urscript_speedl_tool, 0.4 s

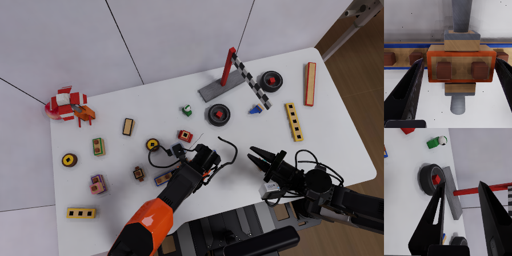R 182 644 106, -77 25 58, 7 -88 47, 32. L -23 776 76, -11 96 27, 89 -2 45, 72. Camera 823, 0 96 28, 100 0 0

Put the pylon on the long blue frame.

speedl(in_tool([0.000, 0.000, 0.000, 0.00, 0.00, 0.00]), a=5) # right
rq_move(164) # right
speedl(in_tool([0.024, -0.018, -0.074, -0.05, 0.00, 0.02]), a=5) # left
rq_move(58) # left
